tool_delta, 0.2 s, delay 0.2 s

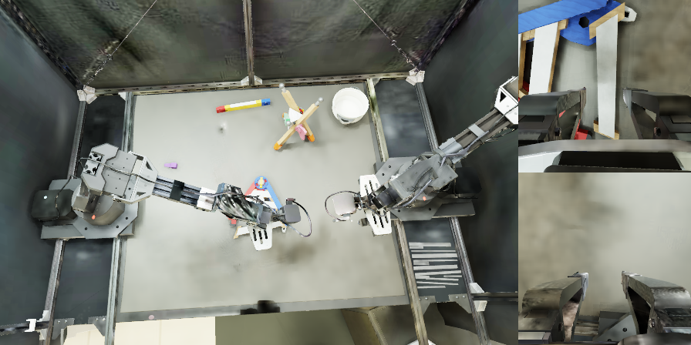R 265 896 204, -17 99 -3, -14 0 99, 33. L -13 984 191, 5 100 6, 19 4 -98, 36. Camera 1022, -1 94 34, 100 1 0

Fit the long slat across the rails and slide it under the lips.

R500500500500500500501 L502502507500502499499
